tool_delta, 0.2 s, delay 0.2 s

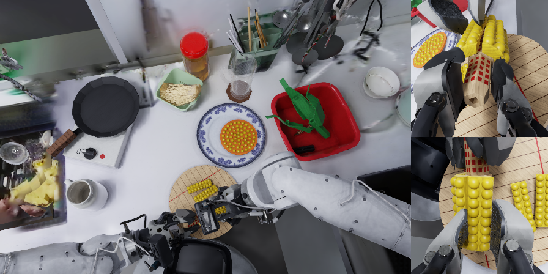R 22 738 49, -57 79 -20, -32 1 95, 20. L -33 757 27, 93 5 37, 30 49 -82, 22. Camera 841, 0 95 33, 100 0 0

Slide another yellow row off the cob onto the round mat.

R500507501500500500480 L500500500500500500478
